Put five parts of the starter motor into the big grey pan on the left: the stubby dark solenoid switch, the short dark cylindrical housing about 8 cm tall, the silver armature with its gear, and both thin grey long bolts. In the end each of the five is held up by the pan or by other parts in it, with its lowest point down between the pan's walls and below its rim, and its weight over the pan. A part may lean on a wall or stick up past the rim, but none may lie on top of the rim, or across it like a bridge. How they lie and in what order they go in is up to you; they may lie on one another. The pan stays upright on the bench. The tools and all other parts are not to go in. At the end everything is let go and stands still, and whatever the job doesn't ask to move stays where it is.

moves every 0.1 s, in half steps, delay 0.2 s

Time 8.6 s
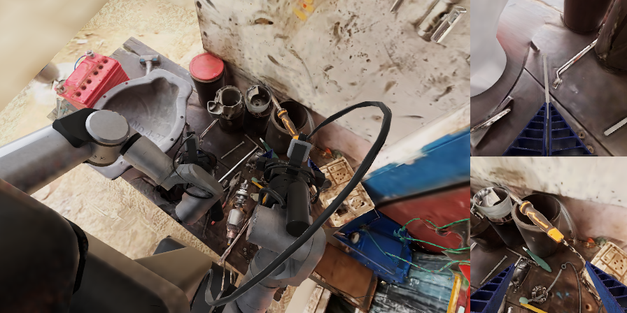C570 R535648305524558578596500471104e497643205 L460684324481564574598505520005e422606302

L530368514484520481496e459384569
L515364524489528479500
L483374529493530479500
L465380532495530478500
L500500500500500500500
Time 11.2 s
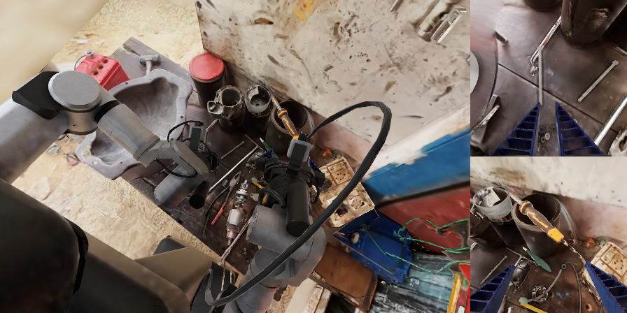C570 R535648305524558578596500471104e497643205 L467685320503581559600502492023e417595311

L495512512
L490524521
L483540529
L484548535
L484540531
L489528522e482530496
L496516509e486528494
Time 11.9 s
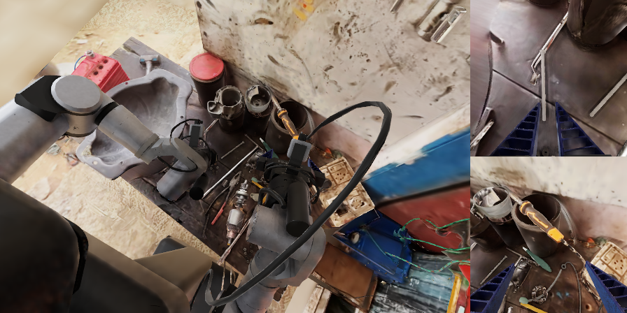C570 R535648305524558578596500471104e497643205 L464693326504581559600502491023e415598311

L496512500
hold
hold
hold
hold
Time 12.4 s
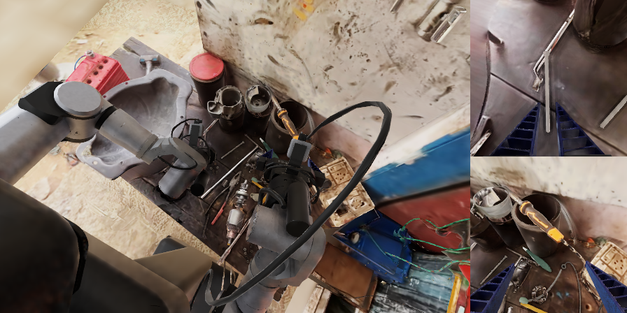C570 R535648305524558578596500471104e497643205 L464696329503581559600502492023e412602310

L500502500498500501476
L500502500498500501476
L497502499501498502489
L496502497
L496502497
hold
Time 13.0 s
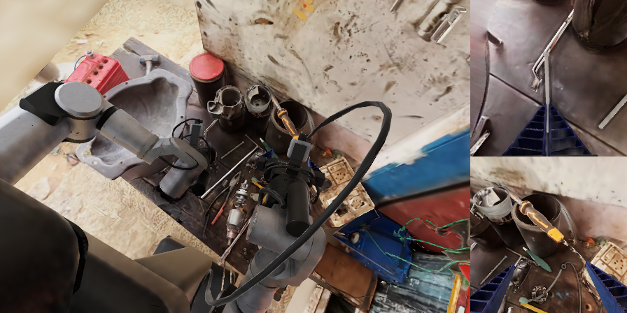C570 R535648305524558578596500471104e497643205 L464696329503581559600502492005e413602310

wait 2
L502484495502498504496
L507466492503496505496
L523432488507494505496
L526410484511492508496
L526392475508492507496
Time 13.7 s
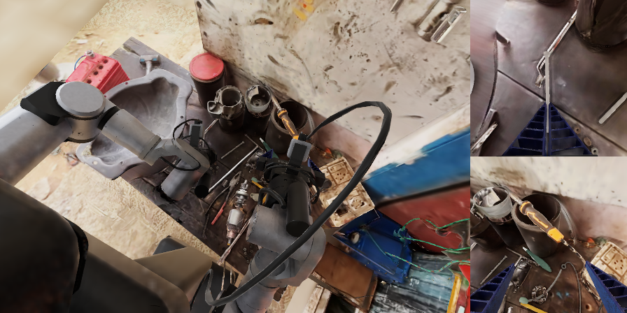C570 R535648305524558578596500471104e497643205 L463690326496579561600508496005e416599310

L519382472505492506496
L509372478500500500496
L495370482495506496496
L471376501493514490496e441400542
L456386511491520487496e404392545
